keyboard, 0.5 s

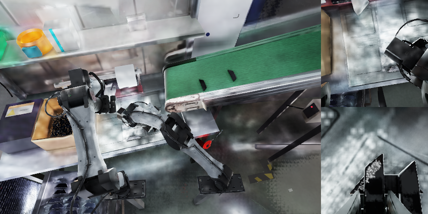R -65 894 496, 44 79 42, 71 -2 -71, 30. L -258 606 407, -4 89 46, 100 1 8, 98. Camera 917, -2 83 55, 100 2 0

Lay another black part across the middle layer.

R> d29 r76 s5 i2 q19 l1 z13
